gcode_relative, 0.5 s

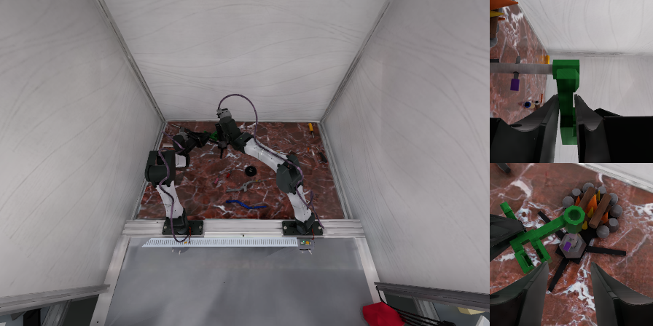R 466 109 215, 82 38 -42, 42 -91 0, 41. L 492 206 159, 84 -55 -5, 4 -2 100, 12. Camera -178 4 964, 51 -1 -86, 0 -100 1

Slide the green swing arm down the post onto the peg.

T1 G91 G1 X0.0 Y0.0 Z0.0 A0.0 B0.0 C0.0 S41.3
T2 G91 G1 X-3.6 Y-2.5 Z-12.6 A-1.5 B-0.2 C-1.3 S0.0
